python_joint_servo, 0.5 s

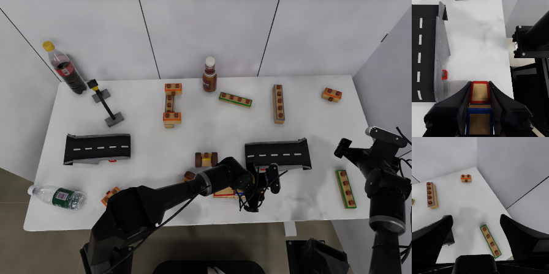R joints -27 58 -44 0 33 -1, 271 -434 180, 65 -31 -69, -43 -90 -1, 99. L joints -62 118 -91 -16 43 37, 188 -164 49, -2 -48 -88, -100 3 0, 31. Camera 2 13 852, 43 -1 -90, -2 -100 0
right.servo_j([-0.468, 1.013, -0.761, 0.002, 0.576, -0.014])
right.gripper.move(0.099)
left.servo_j([-1.085, 2.066, -1.597, -0.280, 0.754, 0.649])
left.gripper.move(0.031)

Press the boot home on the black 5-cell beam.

right.gripper.move(0.100)
left.servo_j([-1.085, 2.077, -1.587, -0.289, 0.737, 0.659])
left.gripper.move(0.019)
